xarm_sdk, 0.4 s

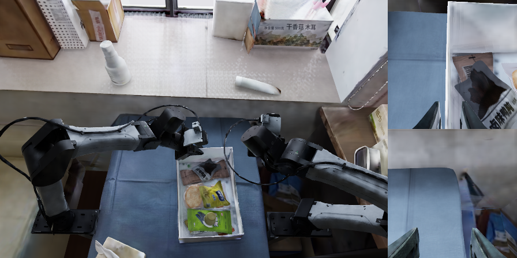R 236 -249 66, 75 -5 -65, -6 -100 1, 44. L 230 -54 -16, 5 -76 -65, -100 -7 0, 19. Camera -150 -23 739, 53 -1 -85, 1 -100 2
right.set_servo_cartesian([236.2, -249.0, 65.8, 178.8, -49.1, -2.5])
right.set_gripper_position(380)
left.set_servo_cartesian([229.6, -53.5, -16.2, -179.9, -49.6, -86.2])
left.set_gripper_position(165)

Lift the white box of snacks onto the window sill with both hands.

right.set_gripper_position(373)
left.set_servo_cartesian([229.3, -47.6, -26.6, -181.0, -48.2, -85.3])
left.set_gripper_position(0)
